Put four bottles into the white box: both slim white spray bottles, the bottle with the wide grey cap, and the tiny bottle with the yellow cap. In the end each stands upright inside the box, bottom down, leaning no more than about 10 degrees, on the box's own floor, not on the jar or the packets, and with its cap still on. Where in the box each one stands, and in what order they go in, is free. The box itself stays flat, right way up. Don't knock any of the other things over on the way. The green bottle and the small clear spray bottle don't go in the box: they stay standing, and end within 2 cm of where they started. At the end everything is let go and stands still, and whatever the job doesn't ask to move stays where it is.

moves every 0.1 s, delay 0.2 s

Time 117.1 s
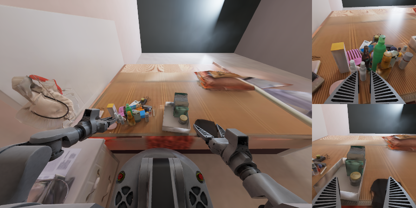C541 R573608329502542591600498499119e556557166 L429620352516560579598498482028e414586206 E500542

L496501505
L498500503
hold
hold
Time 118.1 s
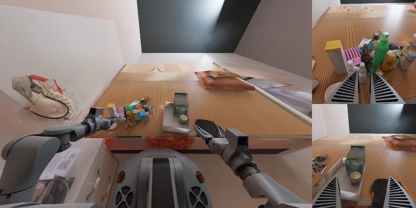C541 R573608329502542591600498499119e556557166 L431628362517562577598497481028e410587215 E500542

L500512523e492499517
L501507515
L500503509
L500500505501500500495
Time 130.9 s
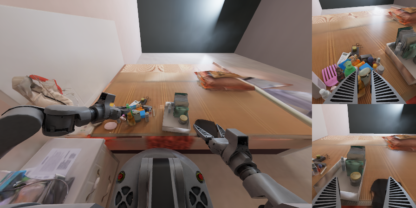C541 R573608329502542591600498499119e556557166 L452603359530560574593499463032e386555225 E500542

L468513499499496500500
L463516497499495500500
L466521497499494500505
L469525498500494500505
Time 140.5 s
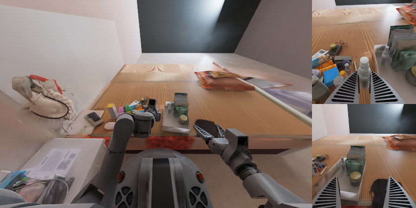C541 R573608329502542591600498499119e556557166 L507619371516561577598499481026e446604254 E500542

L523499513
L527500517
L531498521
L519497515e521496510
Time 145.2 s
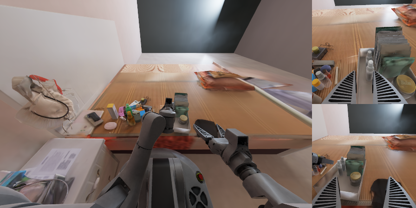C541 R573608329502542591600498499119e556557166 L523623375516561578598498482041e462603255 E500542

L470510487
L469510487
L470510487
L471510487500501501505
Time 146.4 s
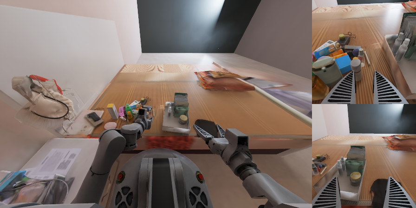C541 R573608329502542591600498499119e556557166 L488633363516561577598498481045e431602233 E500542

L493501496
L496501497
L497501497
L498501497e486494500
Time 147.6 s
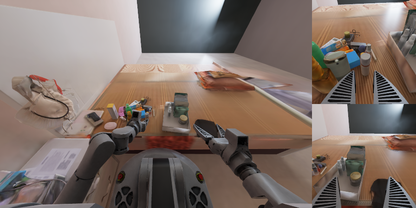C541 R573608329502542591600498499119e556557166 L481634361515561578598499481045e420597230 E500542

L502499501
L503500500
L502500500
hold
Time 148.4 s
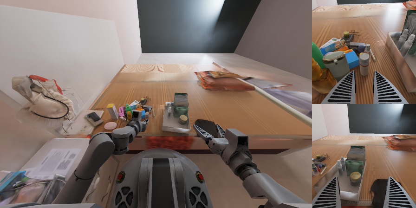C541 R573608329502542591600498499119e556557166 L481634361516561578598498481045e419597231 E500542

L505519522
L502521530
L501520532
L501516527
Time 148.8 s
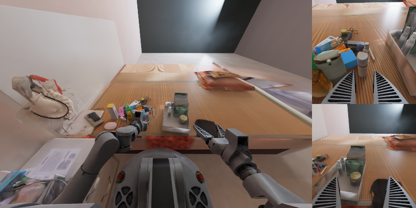C541 R573608329502542591600498499119e556557166 L484641367517562577598498480045e420597236 E500542

L500512522
L500507515
L499504510
L499501505501500501495
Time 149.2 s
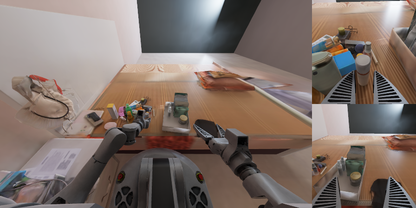C541 R573608329502542591600498499119e556557166 L484647376516561577598498481045e421598243 E500542

L499500503501500501495
L499499501500500500490
L498499501500500500490
L498499501500500500490
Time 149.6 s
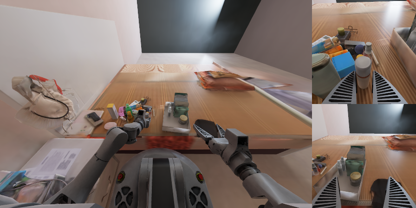C541 R573608329502542591600498499119e556557166 L485647377516561578598498481036e421598244 E500542

L499499501500500500490
L499499500500500500495
L499500500500500500490
L500500500500500500495
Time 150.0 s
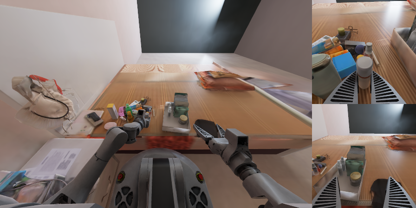C541 R573608329502542591600498499119e556557166 L484647377516561578598498481031e421598244 E500542

L500500500500500500495
L501485497500500500495
L503471495500500500505
L509460489
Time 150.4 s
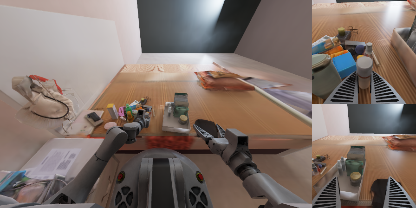C541 R573608329502542591600498499119e556557166 L484645376516561577598499481030e422598244 E500542

L512456485
L512461485
L511467487
L507482493
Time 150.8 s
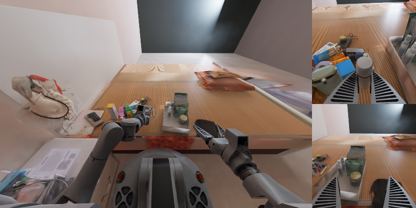C541 R573608329502542591600498499119e556557166 L487630371516561577598499481030e426600244 E500542

L504493498e501500502
hold
hold
hold
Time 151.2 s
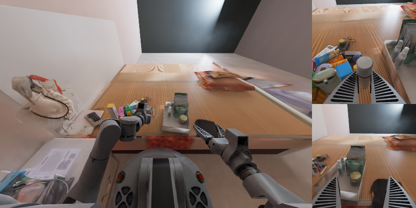C541 R573608329502542591600498499119e556557166 L488625369516561577598499481030e430602244 E500542

hold
L509499501500504500500
L517499501500509500500
L525500502500514501500
L529500502500517501500
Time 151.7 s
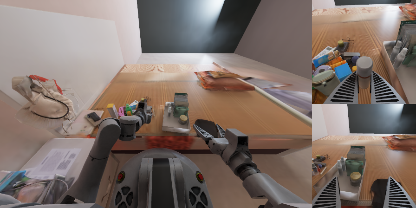C541 R573608329502542591600498499119e556557166 L492624370521561577597498475030e427600247 E500542

L529499503500518501500e461474534
L529499504500518501500e459468537
L524498508501517502500
L526496508501517501500
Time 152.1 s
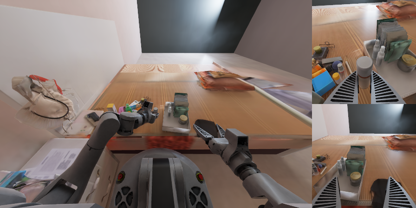C541 R573608329502542591600498499119e556557166 L507625369540561568587497451030e417593257 E500542

L526496508502517501500
L525496509502517501500e482464538
L525495510502517501500e487464539
L523492512502517501500
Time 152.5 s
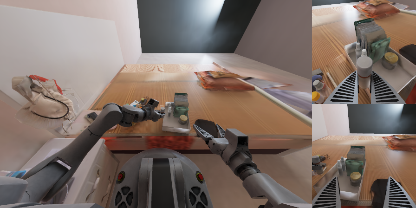C541 R573608329502542591600498499119e556557166 L523625368559561553568497427030e408579273 E500542

L525492512502517501500
L526493512502517501500
L528498513502517500500
L530503513502517500500
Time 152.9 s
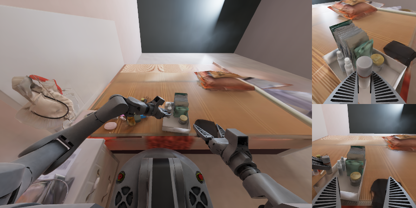C541 R573608329502542591600498499119e556557166 L535625369571562535547497412030e409569287 E500542

L521514511502511500500
L513523511502505500500
L510531505500503500500
L507533503
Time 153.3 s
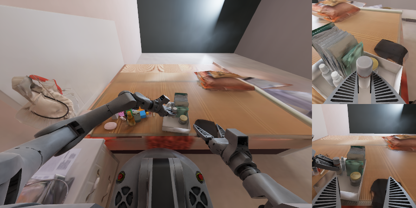C541 R573608329502542591600498499119e556557166 L542631371575561526534498406030e414566295 E500542

L504534503
L502523501e508513496
L501515498e505510495
L501514498
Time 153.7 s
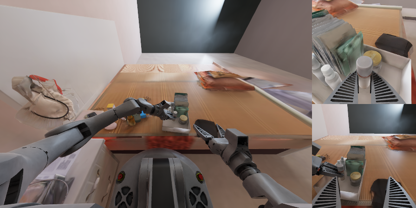C541 R573608329502542591600498499119e556557166 L544642373575561525533499405030e418569295 E500542

L499513498
L499509498
L499506499500500500518
L499505499500500500518
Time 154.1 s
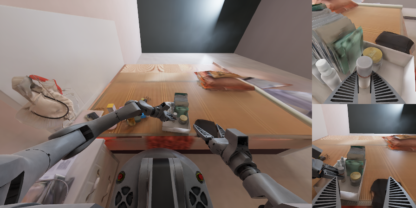C541 R573608329502542591600498499119e556557166 L544645373575561525533498406033e419571295 E500542

L500504498500500501512
L499504498
L499504498
L499503499
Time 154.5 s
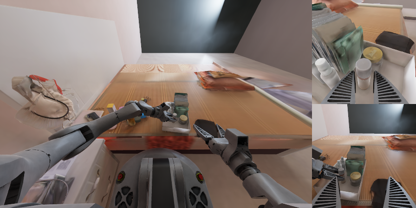C541 R573608329502542591600498499119e556557166 L545646373575561525533498406046e419571295 E500542

L499503499
L489491495
L479479491
L473466491
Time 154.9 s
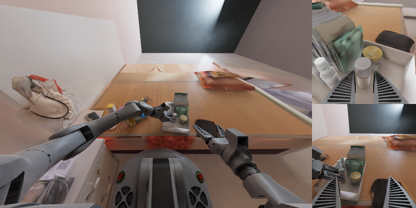C541 R573608329502542591600498499119e556557166 L543645372575561525532499405046e417570293 E500542

L472461490
L477463492
L483468494
L492481497
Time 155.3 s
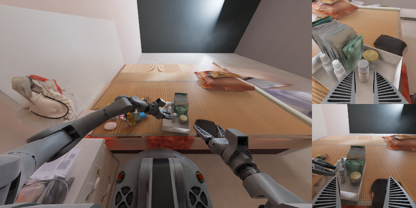C541 R573608329502542591600498499119e556557166 L533630368575561525533499406046e408566290 E500542

L497492500e498500497
L500497500e500503498
hold
hold
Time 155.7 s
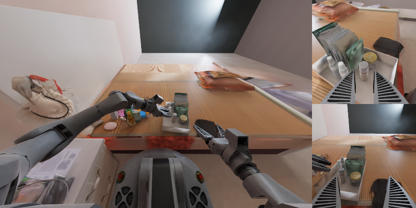C541 R573608329502542591600498499119e556557166 L531626368575561525533499406046e405563289 E500542

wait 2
L485498505499502503500
L471498509499503506500
L474497513500501505500
L474497512499501506496
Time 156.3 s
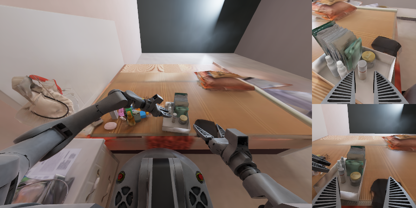C541 R573608329502542591600498499119e556557166 L527625368574564522530498405046e404561290 E500542

L468499512498502508500
L461496518499502508500
L474496514500501505500
L474495514500501505500
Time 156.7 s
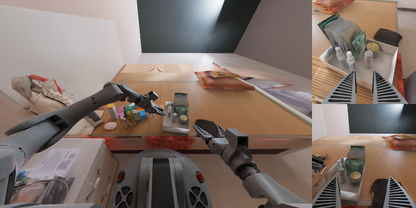C541 R573608329502542591600498499119e556557166 L515625371568571517527498404042e403553292 E500542

L469496512499502507500
L463493517499502508500
L475494513500501505500
L475493514500501505495
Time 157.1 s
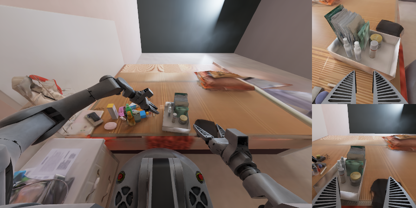C541 R573608329502542591600498499119e556557166 L504625374562578514524498403042e402547295 E500542

L469496512499503507495
L464493517499502508500
L476493514500501505500
L477494514500502505500
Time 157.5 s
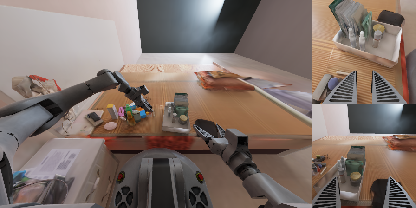C541 R573608329502542591600498499119e556557166 L492624378555583510521498402037e402541297 E500542

L472498512499503507500
L471496515500502506500
L477496513500502505500
L487504509500501504500
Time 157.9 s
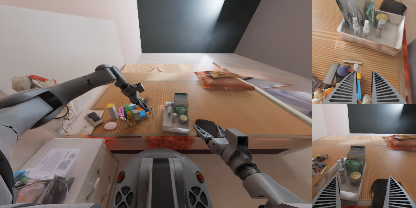C541 R573608329502542591600498499119e556557166 L482624382548587507519498402037e404536300 E500542

L496508508e507491507
L498511505500501501500e506491507
L498504508
L500503506
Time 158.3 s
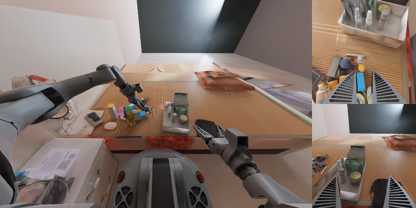C541 R573608329502542591600498499119e556557166 L478628384544590505517498402037e406533302 E500542

L501505502500500501500
L500506501
L499506502e505493505
L498506503e505492505
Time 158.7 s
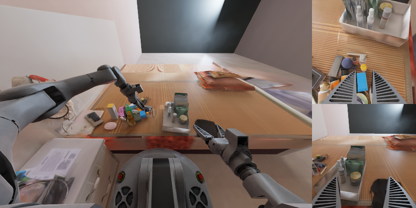C541 R573608329502542591600498499119e556557166 L478630385544590506517498401037e407532304 E500542

L499499506501501500500
L499499504
L501500502
hold
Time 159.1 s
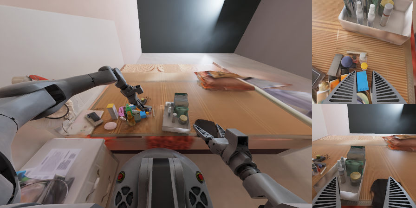C541 R573608329502542591600498499119e556557166 L478632385543590505516498401037e408531305 E500542

hold
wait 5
L504511501
L509523502
L512531500
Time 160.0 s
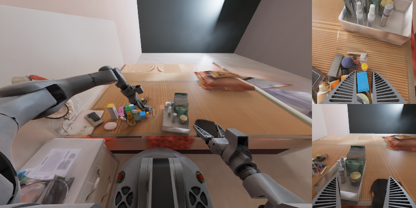C541 R573608329502542591600498499119e556557166 L478632386543590506516499401037e410532306 E500542

L513532499
L512527499
L510522499
L506515499
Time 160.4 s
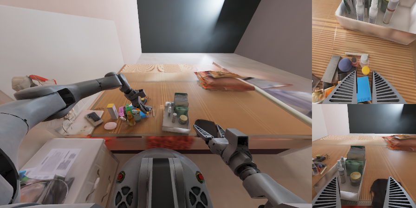C541 R573608329502542591600498499119e556557166 L483643387543590506516498401037e413536308 E500542

L504510499
L501506499499499500495
L500504499499499500495
L500503499500500500490
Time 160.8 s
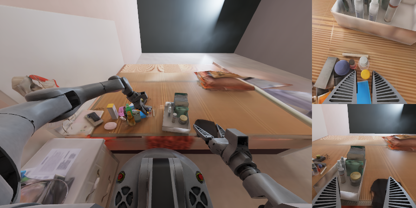C541 R573608329502542591600498499119e556557166 L485647388543590505516498401035e416538309 E500542

L500502498500500500490
L500502498500500500490
L500502498499500500490
L500502499499500500490
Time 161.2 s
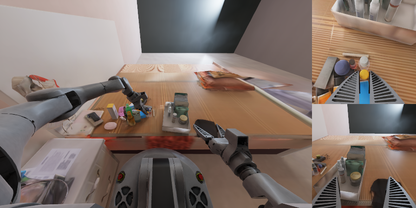C541 R573608329502542591600498499119e556557166 L485647388543590506516498401022e416538309 E500542

L500501499500500500495
L500501499500500500495
L500484495500500500495
L500466492500500500505
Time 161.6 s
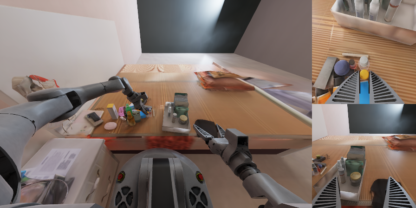C541 R573608329502542591600498499119e556557166 L485647388543590505516498401022e415537309 E500542

L500449489
L500443485
L499449485
L499456488
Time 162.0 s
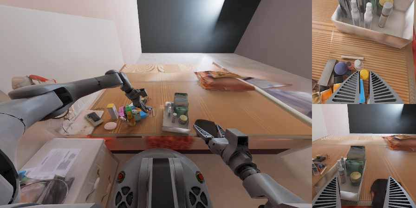C541 R573608329502542591600498499119e556557166 L485632382543590505516497401022e410532306 E500542

L500474494
L501488500
L501496500
L502496500
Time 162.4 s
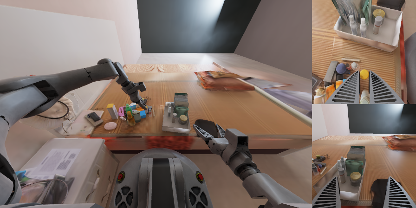C541 R573608329502542591600498499119e556557166 L484622378542590505516498401022e405527302 E500542

L502496500
L502496500
L501497500
hold
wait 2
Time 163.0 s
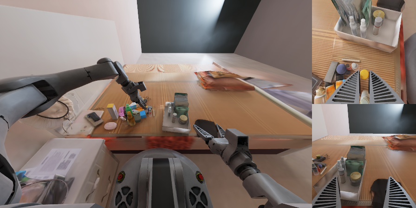C541 R573608329502542591600498499119e556557166 L484621378543590505516498401022e405527302 E500542

hold
L514500495500497500500
L528500490500494500500
L527503487499495501500
L527505486499495501500
L532504486499494500500
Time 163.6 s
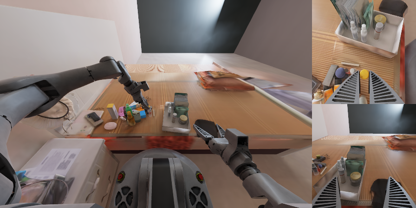C541 R573608329502542591600498499119e556557166 L493620376542590509524499403022e407529304 E500542

L536506482499494500500
L524506486499496500500
L524507485499493500500
L530505487499488500500
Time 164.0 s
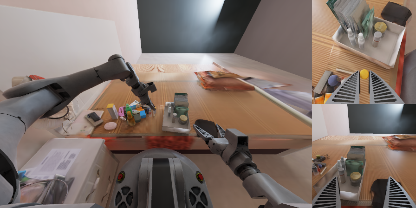C541 R573608329502542591600498499119e556557166 L504620372542590512530498405022e411532306 E500542

L534510478497489501500e518493513
L533503487500484501500e521492514
L536497490501479501500e525498515
L527500490500483501500e520497512
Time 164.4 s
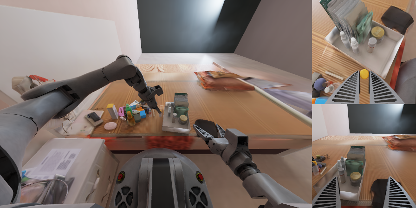C541 R573608329502542591600498499119e556557166 L514621368541590517543497410022e415535309 E500542

L530499488500479502500e523495513
L531498489500475502500e526492514
L531498489500472502500e528491514
L529499490499471502500e532467516
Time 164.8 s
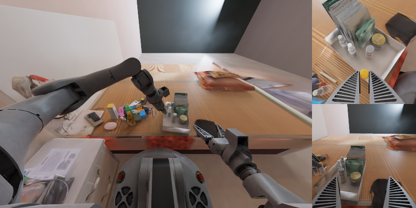C541 R573608329502542591600498499119e556557166 L526621365536590525562497422022e424530314 E500542

L527499489499473501500e540443516
L526491499503475500500e548431512
L528492505505477500500e557439507
L530497505504479500500
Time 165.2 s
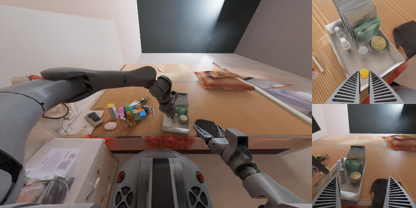C541 R573608329502542591600498499119e556557166 L535625359524591533585497448022e438518318 E500542

L523512504503487500500
L514527505502493500500e533503501
L507538502501495500500e528511501
L506521502
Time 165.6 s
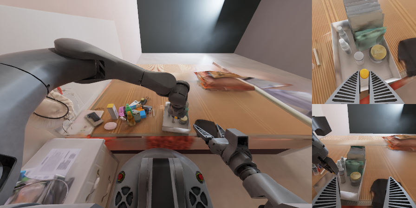C541 R573608329502542591600498499119e556557166 L542632360517591539593498463022e454510320 E500542

L504522503
L501532505e518510499
L500527502e519503498
L502513503
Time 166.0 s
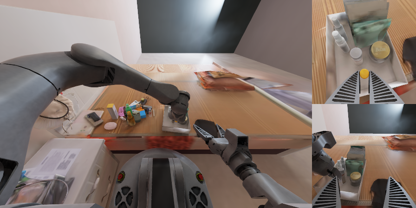C541 R573608329502542591600498499119e556557166 L543642360517590539594498465022e460513320 E500542

L501510505
L499510503e513495497
L500507502e515491496
L500500504501500500516
